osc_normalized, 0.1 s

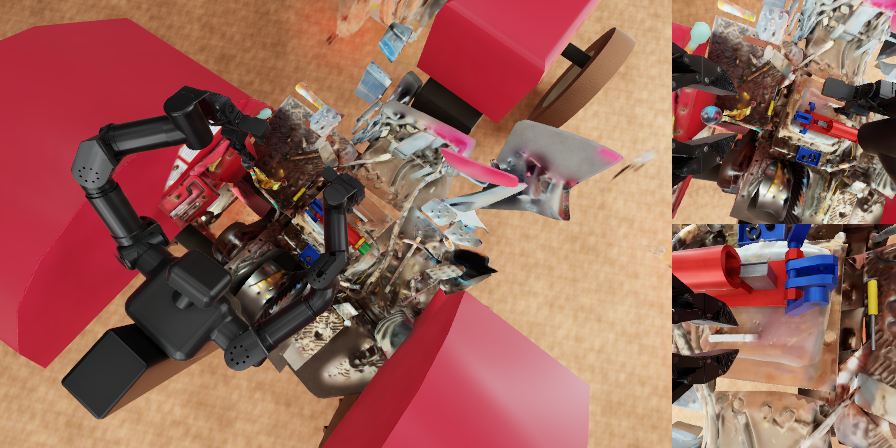R 589 -154 181, 0 -14 -99, 100 0 0, 31. L 467 173 488, 4 -25 -97, -96 -28 3, 52. Camera 324 -289 1586, 12 10 -99, 66 -76 0

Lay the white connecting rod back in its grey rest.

[0.000, -0.002, -0.005, 0.000, 0.000, 0.000, 0.42, 0.000, 0.000, 0.000, 0.000, 0.000, 0.000, -0.02]
